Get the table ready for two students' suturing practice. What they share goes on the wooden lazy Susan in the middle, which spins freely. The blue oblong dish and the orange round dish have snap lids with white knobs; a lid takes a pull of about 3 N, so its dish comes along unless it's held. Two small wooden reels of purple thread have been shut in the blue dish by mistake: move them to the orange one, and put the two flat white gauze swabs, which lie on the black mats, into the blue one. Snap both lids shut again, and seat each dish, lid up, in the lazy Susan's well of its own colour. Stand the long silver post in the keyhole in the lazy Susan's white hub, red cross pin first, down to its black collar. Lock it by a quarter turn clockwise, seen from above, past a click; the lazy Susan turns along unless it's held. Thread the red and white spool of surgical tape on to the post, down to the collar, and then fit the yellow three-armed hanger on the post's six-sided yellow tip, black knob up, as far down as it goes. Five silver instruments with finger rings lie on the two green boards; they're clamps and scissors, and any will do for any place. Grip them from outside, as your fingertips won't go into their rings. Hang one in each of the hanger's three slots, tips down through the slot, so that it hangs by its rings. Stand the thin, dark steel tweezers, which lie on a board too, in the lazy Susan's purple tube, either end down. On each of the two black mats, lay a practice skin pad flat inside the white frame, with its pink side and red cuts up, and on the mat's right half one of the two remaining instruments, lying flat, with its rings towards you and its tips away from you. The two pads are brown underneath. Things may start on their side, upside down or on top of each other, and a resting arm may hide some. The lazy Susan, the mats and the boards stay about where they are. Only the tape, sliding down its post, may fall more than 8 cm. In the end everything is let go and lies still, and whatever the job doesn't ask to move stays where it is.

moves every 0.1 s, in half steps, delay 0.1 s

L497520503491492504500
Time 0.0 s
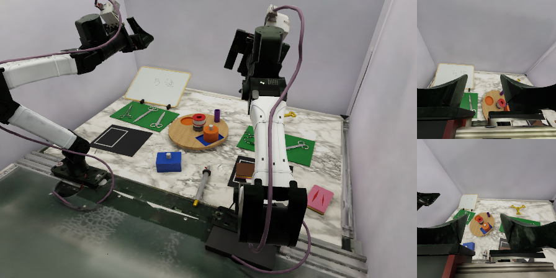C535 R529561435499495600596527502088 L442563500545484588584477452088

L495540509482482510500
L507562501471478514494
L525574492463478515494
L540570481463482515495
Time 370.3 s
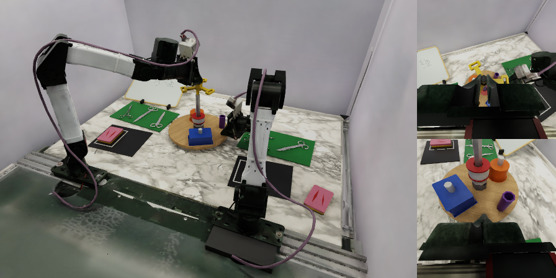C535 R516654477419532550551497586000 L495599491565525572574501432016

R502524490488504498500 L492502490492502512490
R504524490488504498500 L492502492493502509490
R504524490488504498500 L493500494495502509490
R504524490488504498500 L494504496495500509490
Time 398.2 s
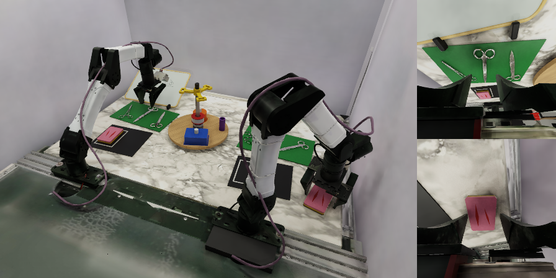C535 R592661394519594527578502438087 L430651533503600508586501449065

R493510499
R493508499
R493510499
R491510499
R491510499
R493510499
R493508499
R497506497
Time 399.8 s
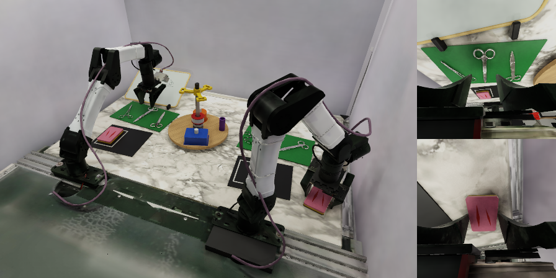C535 R591663394519595526579501438072 L430652533503600507586501449065

R500500500500500500460
R500500500500500500460
R500500500500500500460
hold
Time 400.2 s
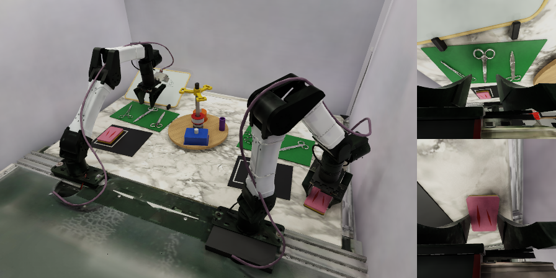C535 R591663394519595526579501438066 L430652533503600507586501449065

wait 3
R490492498500502504490 L494496502502492499500
R482484492497502508490 L489496505504484498500
R471468497495504509490 L470496502502472499500
R459452500494504511490 L453498496500464500500
R446434516496504506490 L434498488496456502500
R446420531 L425488486496454502500
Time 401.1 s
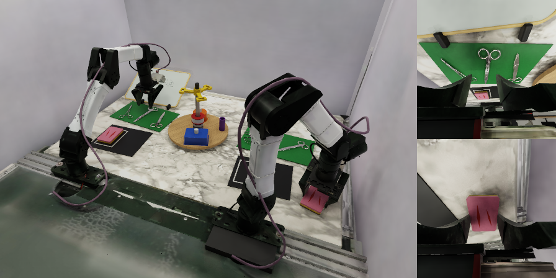C535 R587661393515596523579503438066 L426655533502600505591500459065

R459426532502504495490 L440472492502460499500
R452438535502502495490 L448464494504464500500
R444452536501500497490 L453466491504468500500
R431460542501498497490 L448472489503468501500
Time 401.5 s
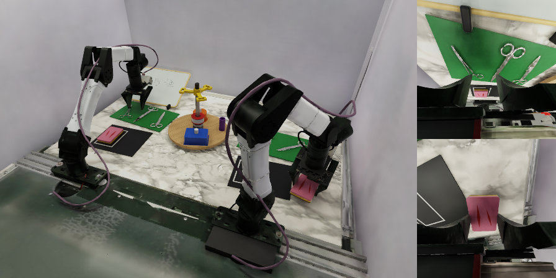C535 R579653399515596524580502441066 L415656533500600502597500477065

R425466549504496498490 L451476486501472502500
R426474546504496498490 L453476487501474502500
R425482544504498498490 L458476487501476502500
R447486529 L471474488503484501500
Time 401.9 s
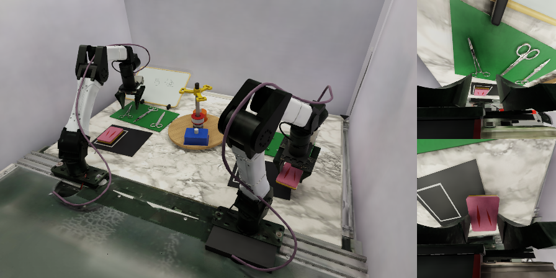C535 R568649408515595527585501448066 L408656532500600499600500490065

R450492532503500497490 L480474489503488501500
R452494540505498496490 L485472491503492501500
R444498552507494495490 L487474490503492501500
R452496550509494496490 L487472490503494501500
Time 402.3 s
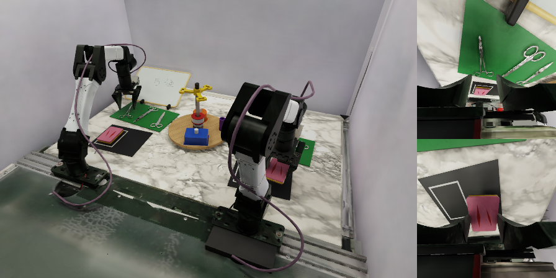C535 R558649414513595528588501453066 L405656531500600499600500496065

R456502551509496496490 L492474490503494501500
R453512548507494497490 L495474489
R446518548507492495490 L500476489503498501500
R453514543507492497490 L500476489
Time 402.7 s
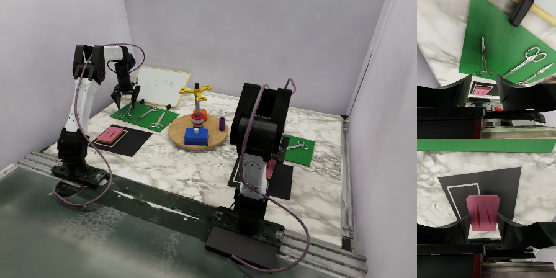C535 R548651421511595531592502461066 L404656532500600499600500497065

R467514535507496497490 L501476491
R480516530506498498490 L500476489
R480518524503498497490 L500476489
R480518519501498497490 L500476489
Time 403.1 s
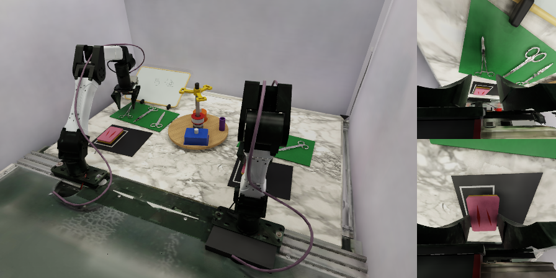C535 R541655425508595531594502467066 L404656532500600499600500497065

R490508517 L500476489
R499506513505502496490 L499476492
R504506509505502496490 L498482494
R502510506503502497490 L498492496
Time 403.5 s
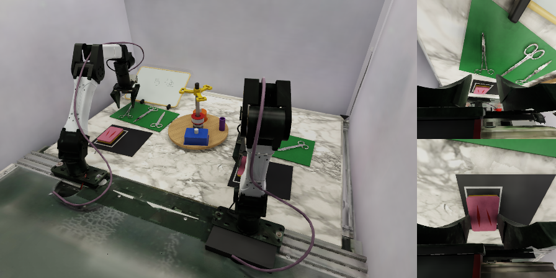C535 R538657426508595530595502470066 L404653531500600500600500498065

R500508506 L498502494
R502506506 L498508494
R504504505501502497490 L498508496
R505498507 L498508496
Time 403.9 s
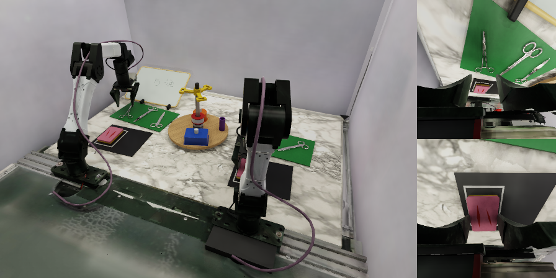C535 R538659425507595529595502470066 L404652531500600501600500498065

R506492508504502498490 L499508498
R506490510 L499506498
R506488510506502498490 L500504500
R506488510506502498490 L500504500
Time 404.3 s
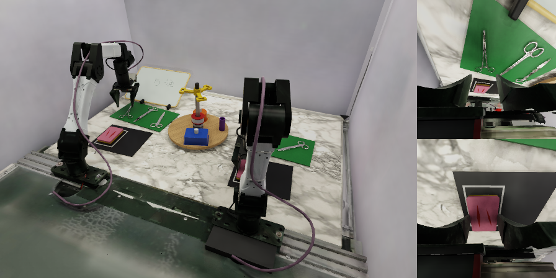C535 R538660425507596529595502470066 L403652530499600500600501498065

R506488510506502498490 L500504500
R506488510506502498490 L500504500
R506488510506502498490 L501504502
R506488510506502498490 L501504502
R505488511506502498490 L501504502
R505488511 L501504502
R504490509 L501504502
R504492509 L501504502
R501494508 L501504502
R501496508 L501504502
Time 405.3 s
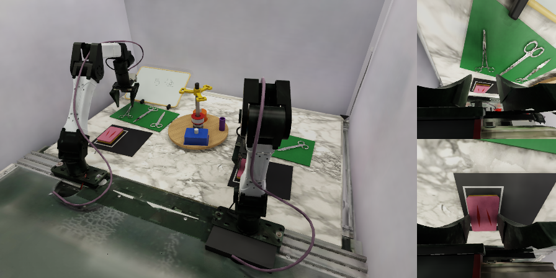C535 R538659425508595530595501470066 L403652530499600500600501498065

R500496506
R500498504
hold
L499496503
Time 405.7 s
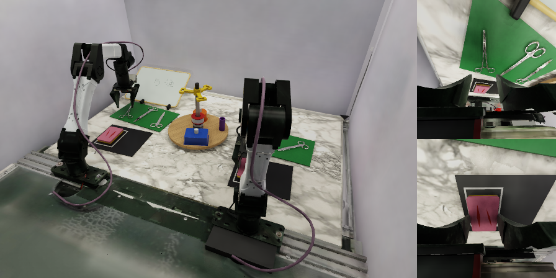C535 R538659426509595531595501469066 L403653530499600499600501498065

L499496503
R502502504 L501496502
R501506508 L501496502
R500512506 L501496502
R499518503498500501490
R498526496494502500490
R498526490492502501490
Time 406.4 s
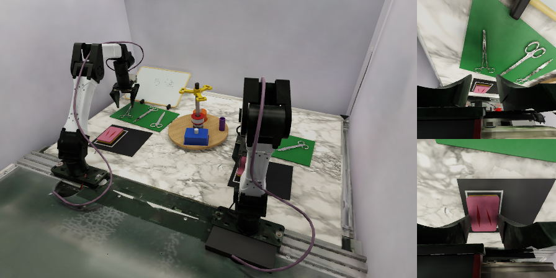C535 R538659428509594532595502469066 L403653530499600499600501498065

R498526486492500501490
R498524484492500501490
R498518486494500500490
R498514486492498501490
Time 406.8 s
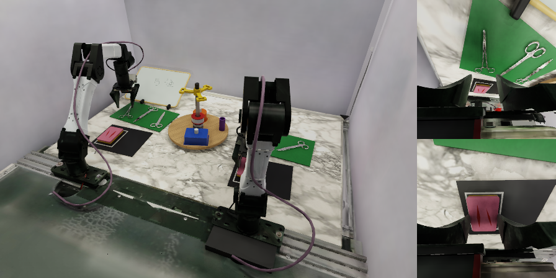C535 R538660428509594532595502469066 L403653530499600499600501498065

R498514484492500501490
R498514484492500501490
R496514484492498501490
R498514484492498501490
R498514484492500501490
R498514484492500501490
R498512486494498500490
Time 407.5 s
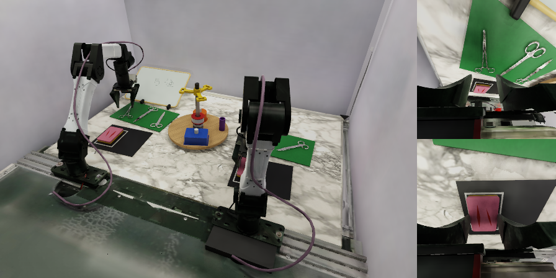C535 R538660428509594532595502468066 L403653530499600499600501498065

R498510486
R499508487
R497508488
R498506490
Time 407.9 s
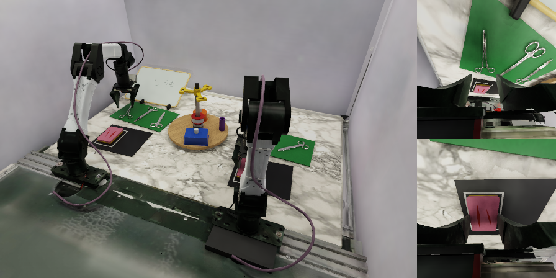C535 R538661428509595530595501468066 L403653530499600500600501498065

R499504492
R500502496
hold
hold
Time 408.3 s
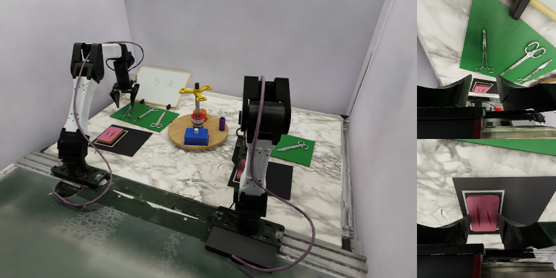C535 R538662427509595530595501468066 L403653530499600500600501498065

R499500498498500501516 L504508509504500498468
R499500498498500501516 L504518516506502500468
R499500498498500501515 L507530517506502500477
L507544512
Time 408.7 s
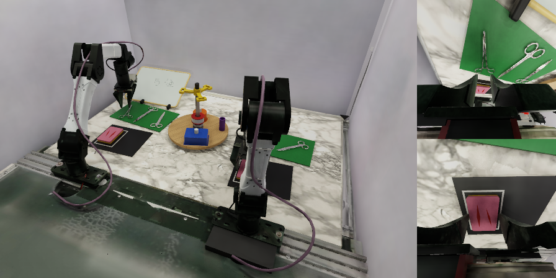C535 R538662427509595529595501468080 L404653531499600501600501498035

R499494492496500502500 L506558500
R498486486494500500500 L504570488494504502500
R496474480492500501500 L502570480490504502500
R496460480492498501500 L503562481490504502500
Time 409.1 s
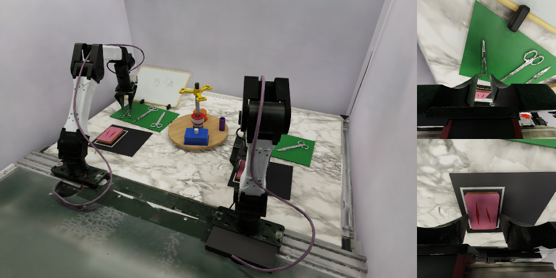C535 R538662424508596526595500468081 L404657533500600504600500498034

R497436488 L504554483490502502500
R499422503504500498500 L503554477488502503500
R499432507506500498500 L503552475488502503500
R499440507506500500500 L503548475488502503500
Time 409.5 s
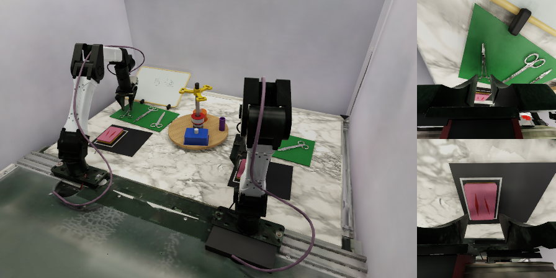C535 R538655422508597523595500469081 L404659534500600505600500498034

R500448504506500498500 L502540478488502503500
R499448509508500499500 L502534480490502502500
R500448515510500498500 L502532480490502502500
R501454519510500498500 L502532480490502502500
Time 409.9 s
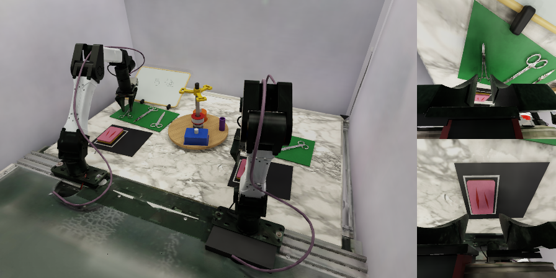C535 R538650421508597523595500469081 L404660533500600505600500498034

R501460519510500498500 L502532480490502502500
R500464522510500498500 L502532480489502500500
R500462522512500497500 L502532480490502502500
R500468522510500498500 L502530480490502502500
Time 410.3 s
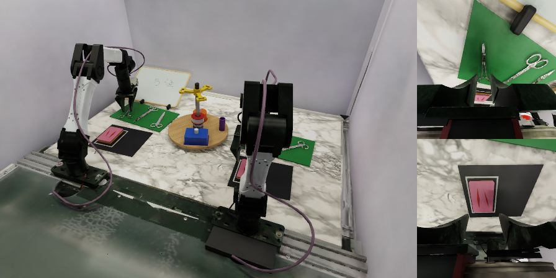C535 R538647422508597524595500469081 L404660533500600505600500498034

R501476519510500498500 L502526484492502501500
R501482517508500499500 L502520490494502500500
R500482515508500499500 L503512497
R500482515508500499500 L502506499
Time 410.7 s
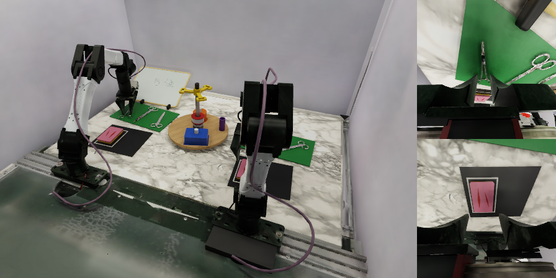C535 R538646422508596525595500469081 L404662531499600501600501498034

R500482515508500499500 L502506499
R500482515508500499500 L502506499
R500482515508500499500 L502506499
R500484515508500499500 L502506499
R502484514508500499500 L501506497
R501490508 L501506497
R500496506 L502506499
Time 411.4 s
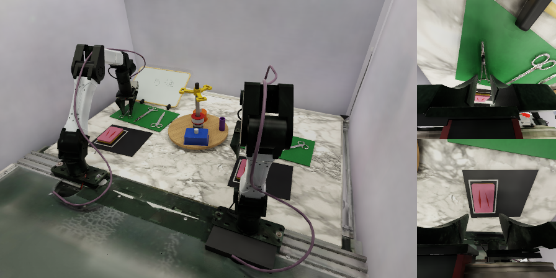C535 R538644424508596528595501469081 L404662531499600501600501498034

L502506499
L502506499
L501506497
L502506499
L502506499498500501466
L501506497498500501466
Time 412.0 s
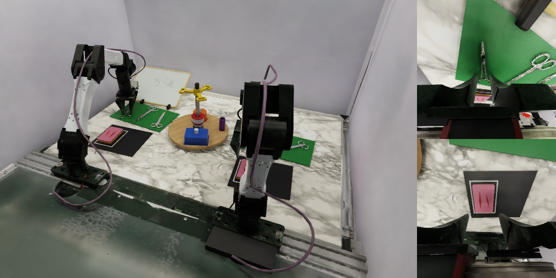C535 R538644424508595529595501469081 L404662531500600501600500498028

L499506498498500501478
L497506499498500501484
L497506499498500501484
L497506499498500501484
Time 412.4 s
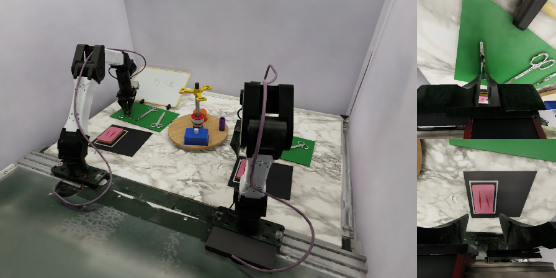C535 R538644424509595529595501469081 L405662531500600501600500498017

L497506499
L497506499
L498506501
L498506501
L498506501
L497506499
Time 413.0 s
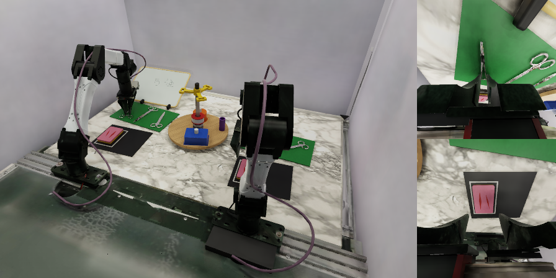C535 R538644425509595529595501469081 L405662531500600501600500498017

L497506499
L497506499
L497506499
L497506499
L497506499
L497506499
L497506499
L495494493496500502490
L495484487494500502490
L496466486
L498450484496504502490
L501428467497506503490
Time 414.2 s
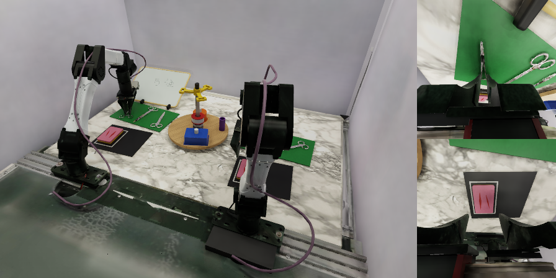C535 R538644425509595529595501469081 L404662530500600500600500498017

L510408457501510502490
L521388435506512500490
L531368413512516497490
L524378434516512496490
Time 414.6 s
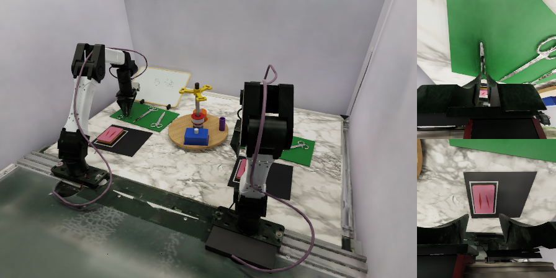C535 R538644425509595529595501469081 L405659523497600494600502494017

L526394442520510496490
L526422442519510494490
L526444426514510496490
L533450423517510493490
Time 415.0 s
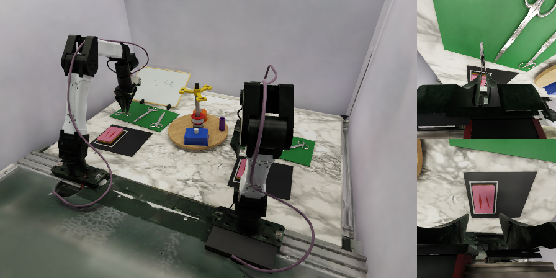C535 R538644425509595529595501469081 L409649512497600497599502487017

L539450432521510493490
L537456428522508491490
L528460454520504492490
L528474454518502492490
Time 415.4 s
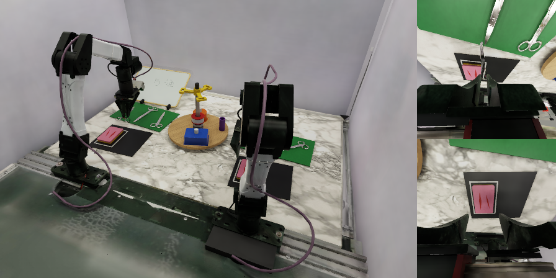C535 R538644425509595529595501469081 L414647498497600499598502479017

L529488451518502490490
L532500432516506491490
L529490449516504491490
L528494458518504490490
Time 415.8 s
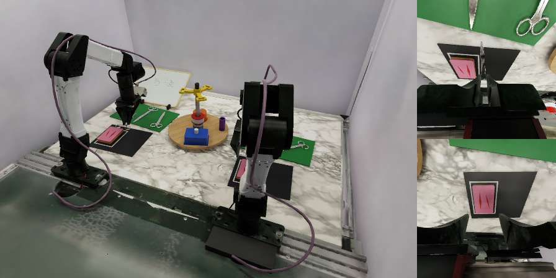C535 R538644425509595529595501469081 L417650487497600499596502474017

L528504462517504489490
L526516448513506490490
L521504463511502491490
L520502476511500491490
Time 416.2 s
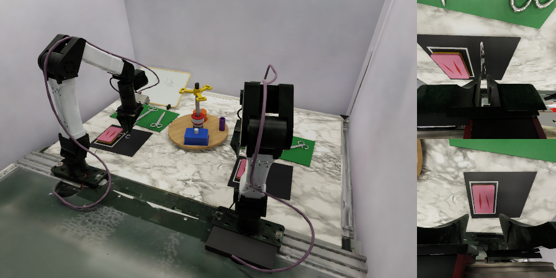C535 R538644425509595529595501469081 L419654478497600500595502468017

L516502487511498491490
L514506481510500492490
L510504478508500492490
L510500487508500492490
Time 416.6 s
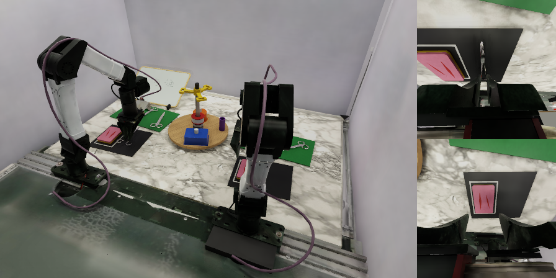C535 R538644425509595529595501469081 L420659473497600499594502466017

L510496494508498492490
L510494498508498494490
L509496496507496495490
L507494497507496495490
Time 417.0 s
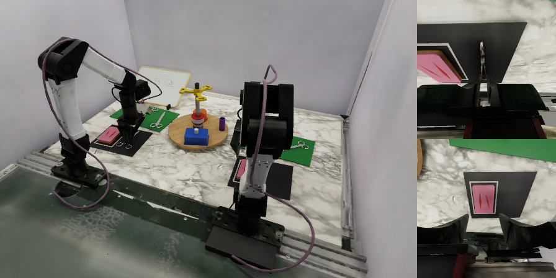C535 R538644425509595529595501469081 L420661471497600499594503465017

L504494498505496496490
L504494498505496496490
L504490498504496494490
L504486500504496494490
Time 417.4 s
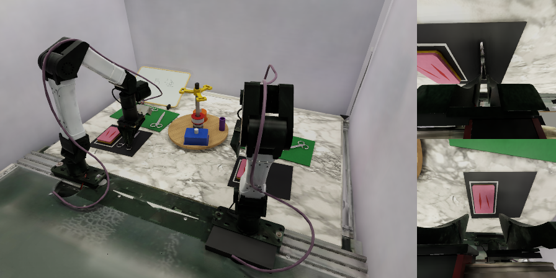C535 R538644425509595529595501469081 L421662471497600499594503465017

L504484500504496494490
L504484500504496494490
L504484500504496494490
L504484500504496494490
L504484500504496494490
L504484500504496494490
L504486500504498494490
L502490499
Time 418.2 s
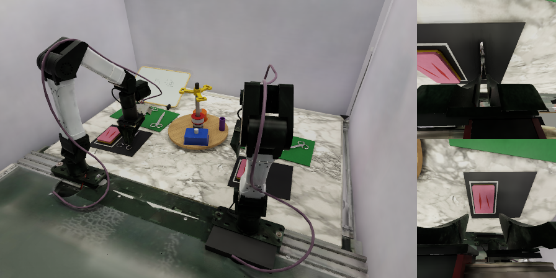C535 R538644425509595529595501469081 L421661472498600501594502466017

L500496496
L498502494
L498502494
hold
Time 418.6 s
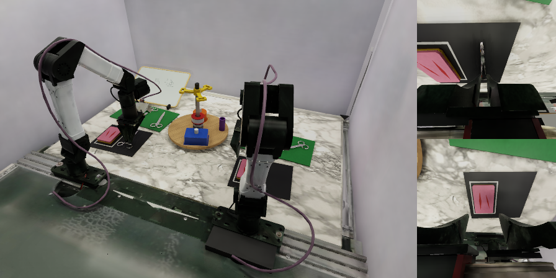C535 R538644425509595529595501469081 L421660471500600502594501466017

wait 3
L502504504
L503506507502498499490
L506510515
L508514520
L509516522
L508520520
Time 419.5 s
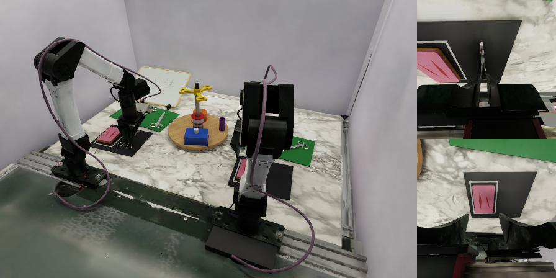C535 R538644425509595529595501469081 L421660471499600500594501466017

L506520519502498499490
L508514518
L504514514
L501516508500498500490
